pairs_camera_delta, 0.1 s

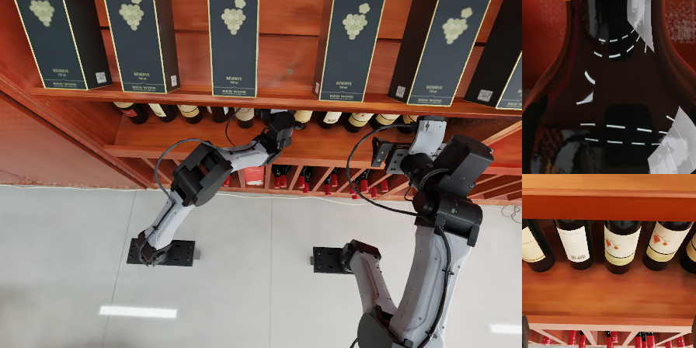R 331 -78 597, 0 -61 79, 100 2 2, 98. L 42 -271 813, -13 -93 34, 99 -12 5, 89. Camera 837, 1 -33 -94

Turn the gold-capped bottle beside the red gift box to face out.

R: position x=+0 y=+0 z=+0 | L: position x=+0 y=+0 z=+0 rotation rx=+0.1 ry=-0.3 rz=+0.2 grip=-39
